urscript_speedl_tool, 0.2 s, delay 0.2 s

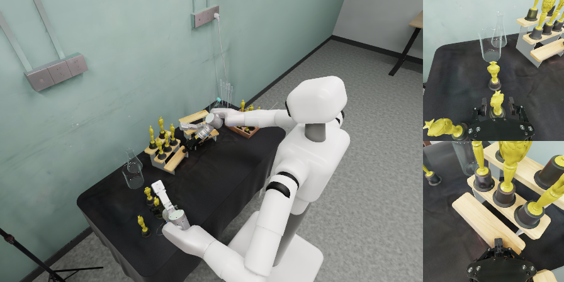R -152 1044 1004, -68 70 -22, -31 0 95, 0. L -243 1010 632, -51 54 67, 79 0 61, 48. Camera 1115, 0 69 72, 100 0 0

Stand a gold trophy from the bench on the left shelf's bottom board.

speedl(in_tool([0.000, 0.000, 0.000, 0.00, 0.00, 0.00]), a=5) # right
rq_move(255) # right
speedl(in_tool([0.002, -0.001, 0.000, 0.03, -0.02, -0.02]), a=5) # left
rq_move(255) # left
